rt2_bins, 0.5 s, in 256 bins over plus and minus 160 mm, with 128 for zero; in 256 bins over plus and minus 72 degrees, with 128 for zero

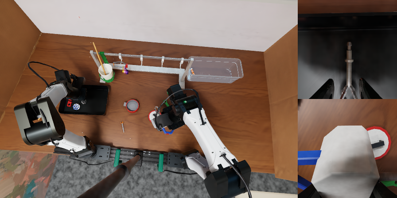R 174 -125 145, -8 24 -97, 86 51 5, 41. L 304 368 38, 27 2 -96, 5 -100 -1, 25. Camera 17 -44 871, 34 2 -94, 10 -100 1

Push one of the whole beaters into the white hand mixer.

0 128 128 128 128 128 128 255 139 134 126 130 125 129 186
